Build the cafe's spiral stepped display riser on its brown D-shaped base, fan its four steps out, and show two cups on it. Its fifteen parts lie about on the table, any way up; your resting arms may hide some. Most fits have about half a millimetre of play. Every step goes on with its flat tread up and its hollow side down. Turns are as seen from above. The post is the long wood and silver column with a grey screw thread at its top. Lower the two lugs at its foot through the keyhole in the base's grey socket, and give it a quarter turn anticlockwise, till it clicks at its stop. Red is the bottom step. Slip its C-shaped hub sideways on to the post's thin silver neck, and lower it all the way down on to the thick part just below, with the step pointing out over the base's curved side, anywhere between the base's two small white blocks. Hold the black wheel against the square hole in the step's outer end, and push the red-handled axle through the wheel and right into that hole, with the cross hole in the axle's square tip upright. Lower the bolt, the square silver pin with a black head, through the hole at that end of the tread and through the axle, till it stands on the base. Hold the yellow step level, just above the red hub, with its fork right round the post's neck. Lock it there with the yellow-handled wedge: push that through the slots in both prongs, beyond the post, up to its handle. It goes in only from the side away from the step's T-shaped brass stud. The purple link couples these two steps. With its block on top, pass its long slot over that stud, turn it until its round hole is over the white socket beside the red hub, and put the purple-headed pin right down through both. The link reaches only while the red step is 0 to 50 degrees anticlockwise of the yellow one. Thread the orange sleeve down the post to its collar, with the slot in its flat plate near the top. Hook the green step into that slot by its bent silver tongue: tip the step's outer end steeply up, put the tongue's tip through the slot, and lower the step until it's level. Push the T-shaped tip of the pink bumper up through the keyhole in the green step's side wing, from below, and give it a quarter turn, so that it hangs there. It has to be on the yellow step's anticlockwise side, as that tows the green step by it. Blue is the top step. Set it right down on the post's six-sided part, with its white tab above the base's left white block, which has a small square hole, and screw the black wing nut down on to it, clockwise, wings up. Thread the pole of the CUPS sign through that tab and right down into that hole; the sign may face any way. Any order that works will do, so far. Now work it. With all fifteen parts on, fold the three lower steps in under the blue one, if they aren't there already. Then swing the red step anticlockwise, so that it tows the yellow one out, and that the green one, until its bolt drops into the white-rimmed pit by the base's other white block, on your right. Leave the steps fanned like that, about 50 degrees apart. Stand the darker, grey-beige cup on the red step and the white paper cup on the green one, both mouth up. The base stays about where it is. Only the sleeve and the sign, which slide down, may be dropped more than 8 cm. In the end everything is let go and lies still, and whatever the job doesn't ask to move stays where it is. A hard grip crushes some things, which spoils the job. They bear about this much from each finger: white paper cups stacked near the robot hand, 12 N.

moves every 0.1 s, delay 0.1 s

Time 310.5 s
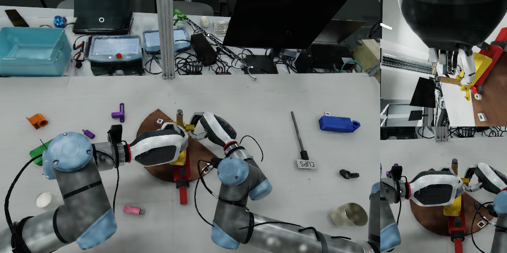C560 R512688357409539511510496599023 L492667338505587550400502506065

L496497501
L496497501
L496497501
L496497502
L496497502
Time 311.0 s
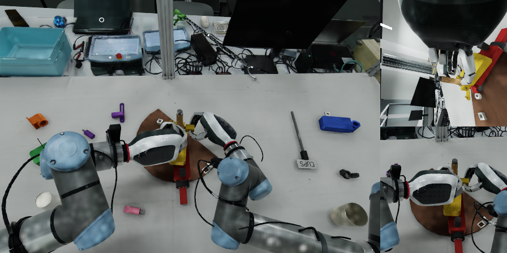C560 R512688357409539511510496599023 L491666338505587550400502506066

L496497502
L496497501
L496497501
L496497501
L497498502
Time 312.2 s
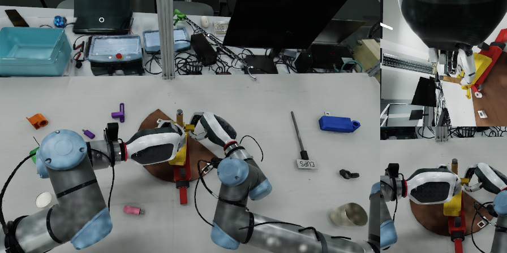C560 R512688357409539511510496599023 L490665338505587550400502506066

hold
R498500499
R497500500
R497500500
R496500500
R496500500
R496500500
R497500500
R497500499
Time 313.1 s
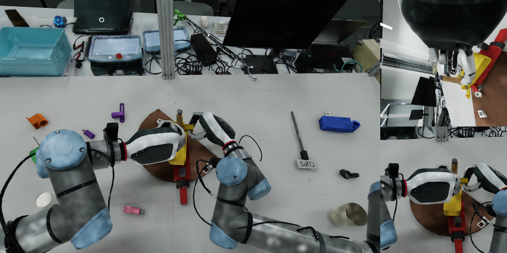C560 R511688357409540511510496599023 L490665338505587550400502506066

R498500499
R498500499
R498500499
R498500499
R498500499
R498500499
R498500499
R498500498500503500490
R498500497500505500490
R498500497500506500490
R498500497500506500490
R498500497500507500490
R498500497500507500490
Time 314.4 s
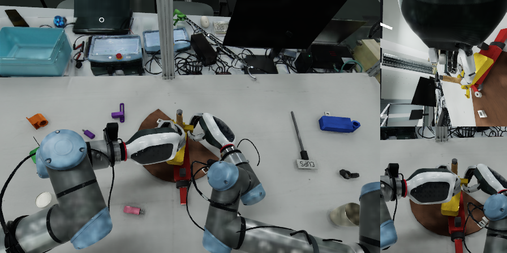C560 R511688356410540518518496598023 L490665338505587550400502506066

R498500498500504501490
R498500499
R498500499
hold
hold
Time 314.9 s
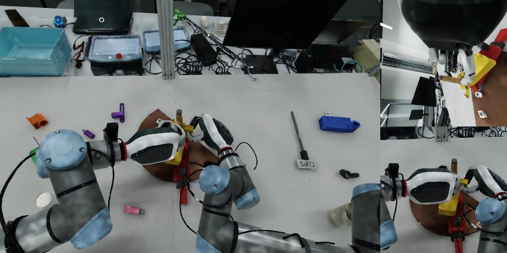C560 R511688356411540522523496597023 L490665338505587550400502506066

hold
hold
hold
R499500500500499500514
R499500500500499500510
R499500500500500500509
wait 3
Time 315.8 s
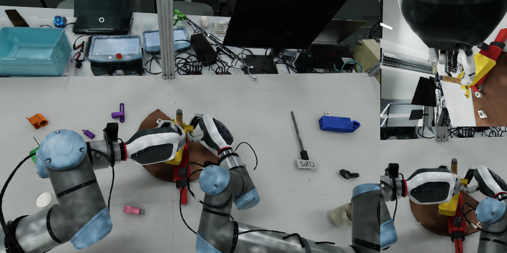C560 R511688356411540522522496597024 L490665338505587550400502506066

R500500499500500500514
R502499499500500500514
R508496498500500500509
R513495498500500500505
R516495497
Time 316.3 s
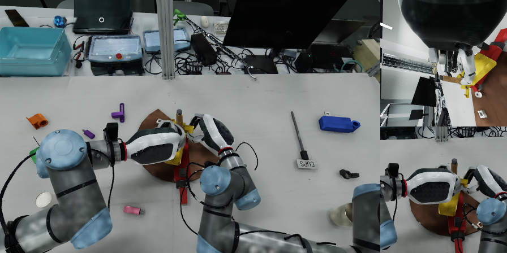C560 R512687355411539522522496597032 L490665338505587550400502506066

R514496498
R513495499
R512496500
R512496500
R511497500
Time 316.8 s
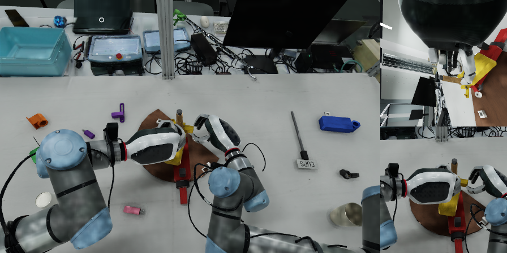C560 R517685353411539522522496597033 L490665338504587550400502506066

R510496500
R510497501
R508497501
R508498501
R507498500
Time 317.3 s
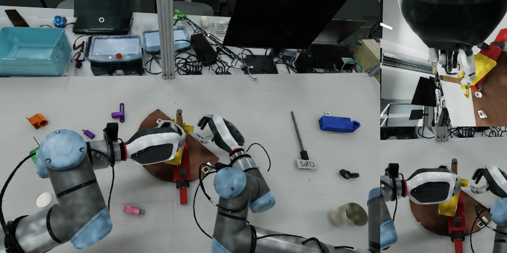C560 R520684353411539522522496597033 L490665338504587550400502506066

R508498500
R507498501
R506498501
R506499501
R506499501
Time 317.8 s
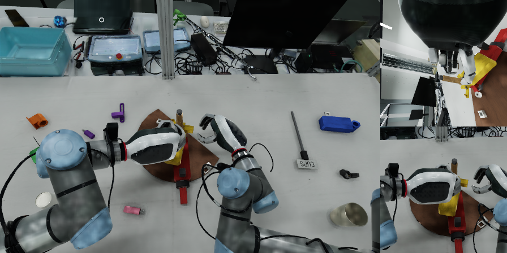C560 R522683352411539522522496597033 L490665338504587550400502506066

R506499501
R505498501
R505498501
R505498501
R505499501
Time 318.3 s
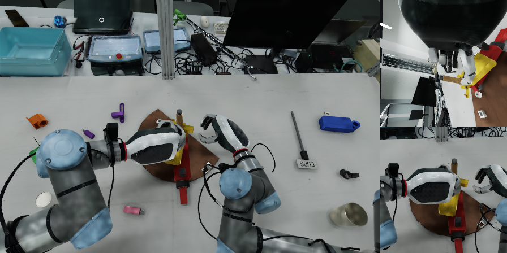C560 R523683352411539522522496597033 L490665338504587550400502506066

R505499501
R506499502
R506498501
R506499501
R504499501
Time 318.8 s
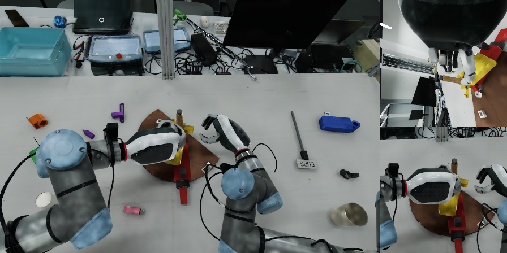C560 R524682352411539522522496597033 L490665338504587550400502506066

R503500501
R502499501
R503499502
R503500502
R502500502
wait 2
